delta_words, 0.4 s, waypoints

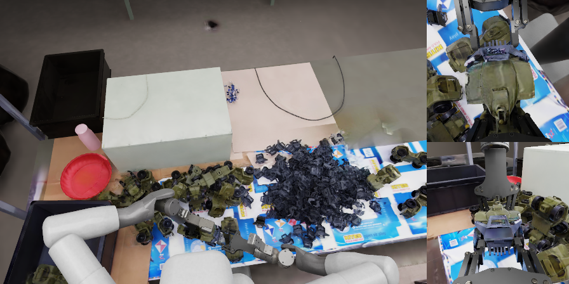R 19 1144 205, -94 10 34, 34 0 94, 42. L -75 1162 239, 40 90 -15, -36 0 -93, 25. Camera 1352, -1 87 49, 100 1 0

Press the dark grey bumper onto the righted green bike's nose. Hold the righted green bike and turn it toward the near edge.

R right 48 up 6 near 17 open 16 L left 1 down 1 near 1 tipaway 0 close 25
